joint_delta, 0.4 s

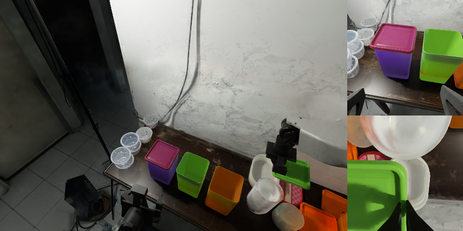R joints -60 -63 84 94 25 27 77, 533 -371 246, -8 -12 -99, 46 87 -14, 6. L joints 37 67 -94 -131 58 -8 -54, 395 148 283, 86 -25 -43, -29 -96 -1, 89. Torso joints -56. Base. Camera 156 60 902, 71 0 -70, 0 -100 0

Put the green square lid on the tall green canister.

R509603475510495404560494 L500500500500500500500501 B500500500
